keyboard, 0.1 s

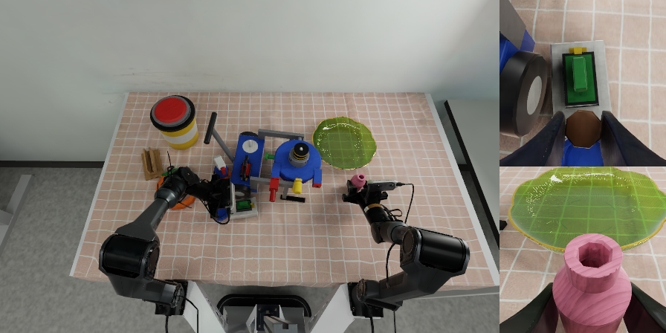R 360 881 395, -5 47 88, 100 0 6, 46. L -87 854 319, 52 86 2, 3 0 -100, 25. Camera 947, -2 88 47, 100 2 0

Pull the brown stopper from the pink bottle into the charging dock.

R> a1 f3 x45 L> f2 x25
